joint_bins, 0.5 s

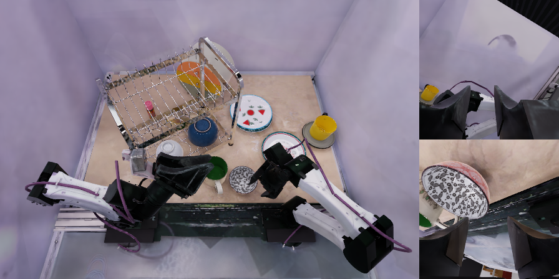R joints 31 49 36 -62 -5 73, 103 -184 91, 17 21 -96, -63 -73 -27, 58. L joints -102 50 37 60 -40 -10, 48 17 460, 53 -64 56, -80 -15 58, 35. Camera -172 8 955, 49 0 -87, 0 -100 0

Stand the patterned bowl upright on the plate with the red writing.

133 143 103 160 129 131 170 128 128 128 128 128 128 103
